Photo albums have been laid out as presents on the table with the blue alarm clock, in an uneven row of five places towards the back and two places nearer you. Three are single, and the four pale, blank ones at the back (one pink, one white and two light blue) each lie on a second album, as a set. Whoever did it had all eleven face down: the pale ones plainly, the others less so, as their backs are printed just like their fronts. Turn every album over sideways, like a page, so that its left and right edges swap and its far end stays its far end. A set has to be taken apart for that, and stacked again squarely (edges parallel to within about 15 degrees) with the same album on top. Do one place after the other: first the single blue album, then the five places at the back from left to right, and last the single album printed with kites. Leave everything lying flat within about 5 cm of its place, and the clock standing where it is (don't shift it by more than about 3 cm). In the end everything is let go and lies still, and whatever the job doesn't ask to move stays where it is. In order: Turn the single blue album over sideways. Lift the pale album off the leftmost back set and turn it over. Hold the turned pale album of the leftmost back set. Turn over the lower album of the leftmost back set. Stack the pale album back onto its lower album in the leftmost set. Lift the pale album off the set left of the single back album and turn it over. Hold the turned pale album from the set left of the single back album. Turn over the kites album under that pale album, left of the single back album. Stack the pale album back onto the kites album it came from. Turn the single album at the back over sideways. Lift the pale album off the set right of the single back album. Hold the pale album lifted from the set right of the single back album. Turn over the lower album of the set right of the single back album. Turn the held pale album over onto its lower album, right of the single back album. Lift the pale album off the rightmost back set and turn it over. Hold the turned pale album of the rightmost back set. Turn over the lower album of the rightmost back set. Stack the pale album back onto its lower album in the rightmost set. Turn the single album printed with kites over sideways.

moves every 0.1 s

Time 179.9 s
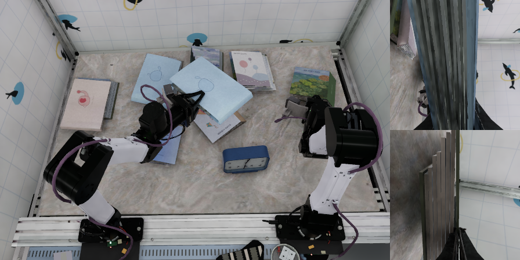C561 R597718405531523592500403525002 L496686388573503568501400503019

R502488503
R502487503
R502487503
R502487503
R502487503
R502488504
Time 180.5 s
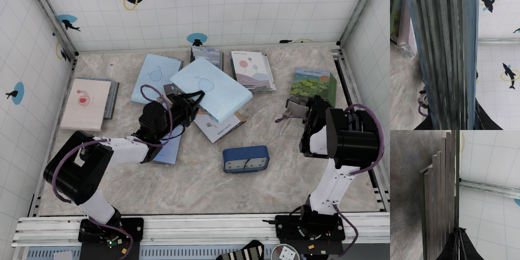C561 R597718404531524592499403526002 L496686388573503568501400503019

R500489504
R500490505503500500499
R500490505503500500499
R499491504503500500499
R499491503504500500499
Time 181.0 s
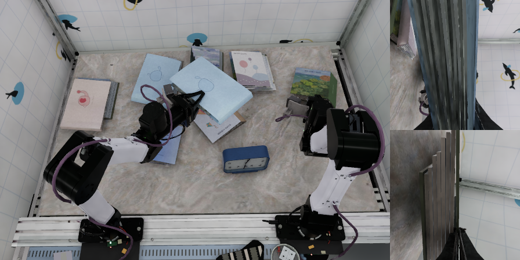C561 R598718405531525592499404527002 L496686388573503568501400503019

R499491502504500500499
R499492502504500500499
R499492502504500500499
R500492502504500500499
R499492502503500500499
R499493502503500500499
R500494502
R500496502
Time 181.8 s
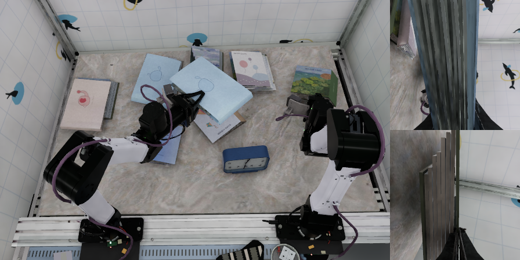C561 R598716405532523592498403525002 L496686388573503568501400503019

hold
hold
hold
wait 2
R498489500506503509499
R497477500512505517499
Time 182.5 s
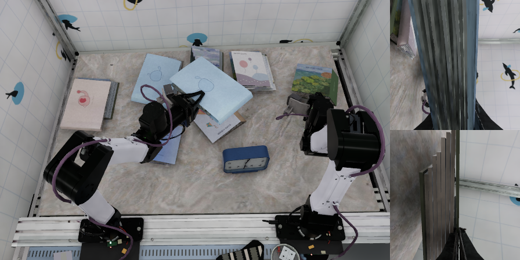C561 R598714406532521592502402521002 L496686388573503568501400503019

R495467501521508534499
R491464501528508548499
R490478502528508560499
R492492502527507568499
R495501502525506572499
